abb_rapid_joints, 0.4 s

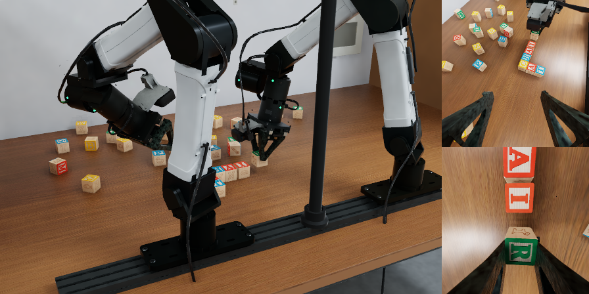R joints 33 104 63 -42 -12 -57, 265 -35 46, -2 24 -97, 100 -1 -2, 30. L joints 25 82 52 -63 46 94, 245 227 135, 26 -66 -70, -92 -38 1, 74. Camera -704 541 548, 83 -40 -39, -44 -90 0
T_ROB_R: MoveAbsJ [32.6,104.4,63.3,-42.3,-12.4,-56.5], vmax, fine, tool0;
T_ROB_R: g_MoveTo 29.6;
T_ROB_L: MoveAbsJ [24.6,82.0,51.6,-62.7,45.7,93.7], vmax, fine, tool0;
T_ROB_L: g_MoveTo 73.7;

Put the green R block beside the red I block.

T_ROB_R: MoveAbsJ [35.7,107.9,64.4,-39.4,-12.1,-53.5], vmax, fine, tool0;
T_ROB_R: g_MoveTo 17.7;
T_ROB_L: g_MoveTo 75.1;
